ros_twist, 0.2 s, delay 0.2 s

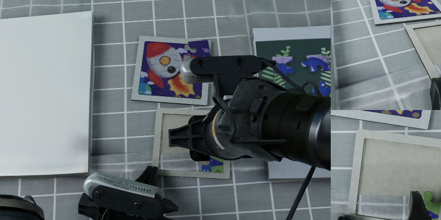R 253 -39 40, 29 7 -95, 7 -100 -5, 34. L 210 50 14, 88 -23 -42, -26 -97 -1, 0. Camera -25 19 711, 43 2 -90, 1 -100 -2

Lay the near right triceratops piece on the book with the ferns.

right_twist: {linear: {x: 0.000, y: 0.005, z: 0.000}, angular: {x: 0.02, y: 0.00, z: -0.01}}
right_gripper: {position: 0.035}
left_twist: {linear: {x: 0.000, y: 0.000, z: 0.000}, angular: {x: 0.00, y: 0.00, z: 0.00}}
left_gripper: {position: 0.000}
